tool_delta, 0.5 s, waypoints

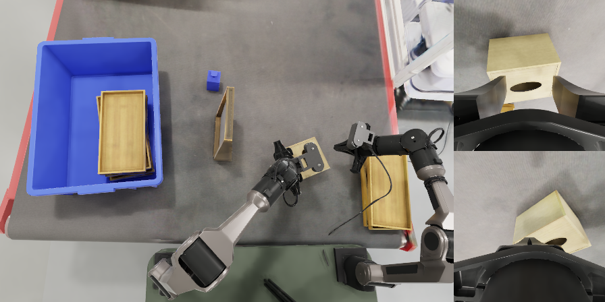R 431 818 234, -47 87 14, -32 -2 -95, 0. L 262 808 174, 38 87 31, -36 -17 92, 53. Camera 952, 8 96 25, 100 -8 0

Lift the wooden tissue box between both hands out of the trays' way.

R520498540500500500500 L524494544500500500501
